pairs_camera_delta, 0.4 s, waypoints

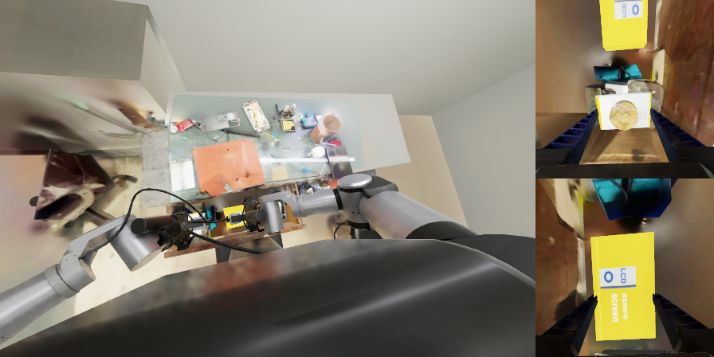R -113 180 751, -49 25 83, -19 -96 18, 91. L -320 196 635, 7 17 98, 18 97 -18, 94. Camera 628, 17 -21 -96

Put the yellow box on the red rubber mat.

R: position x=+31 y=-39 z=-147 rotation rx=-2.1 ry=+0.5 rz=-0.1 grip=-7 | L: position x=+0 y=+0 z=+0 rotation rx=+0.0 ry=+0.0 rz=-0.1 grip=-11
